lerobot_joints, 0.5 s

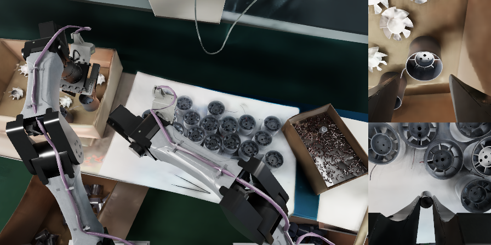R joints 53 122 100 -54 33 63, 322 95 80, 56 -15 -82, -25 -97 1, 16. L joints 15 135 125 -66 7 25, 472 354 81, 27 -5 -96, -18 -98 1, 66. Camera 49 25 814, 41 1 -91, 2 -100 0
{"right_j1.pos": 53.1, "right_j2.pos": 122.0, "right_j3.pos": 100.1, "right_j4.pos": -53.6, "right_j5.pos": 32.6, "right_j6.pos": 63.3, "right_grip.pos": 19, "left_j1.pos": 15.4, "left_j2.pos": 135.3, "left_j3.pos": 125.5, "left_j4.pos": -66.1, "left_j5.pos": 7.2, "left_j6.pos": 24.7, "left_grip.pos": 76}

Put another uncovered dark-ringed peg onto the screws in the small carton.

{"right_j1.pos": 40.2, "right_j2.pos": 100.6, "right_j3.pos": 82.0, "right_j4.pos": -53.7, "right_j5.pos": 31.2, "right_j6.pos": 57.2, "right_grip.pos": 0, "left_j1.pos": 24.3, "left_j2.pos": 122.0, "left_j3.pos": 124.2, "left_j4.pos": -61.7, "left_j5.pos": 16.5, "left_j6.pos": 25.3, "left_grip.pos": 76}
